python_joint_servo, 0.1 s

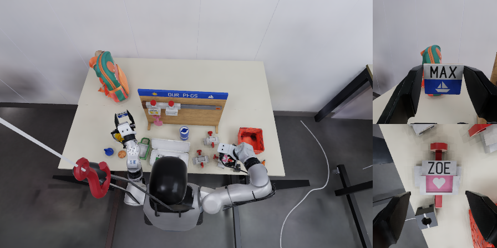R joints 52 -116 -39 -9 47 15 51, 222 -250 71, 7 25 -97, 96 -27 0, 69. L joints -28 13 16 -44 -6 49 20, 347 261 258, 89 39 22, 40 -92 1, 47. Camera -107 -45 1069, 46 1 -89, 4 -100 1
right.servo_j([0.908, -2.029, -0.675, -0.163, 0.816, 0.267, 0.888])
right.gripper.move(0.069)
left.servo_j([-0.492, 0.231, 0.277, -0.763, -0.110, 0.848, 0.352])
left.gripper.move(0.047)

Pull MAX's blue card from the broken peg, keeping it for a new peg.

left.servo_j([-0.484, 0.247, 0.305, -0.739, -0.108, 0.817, 0.341])
left.gripper.move(0.002)
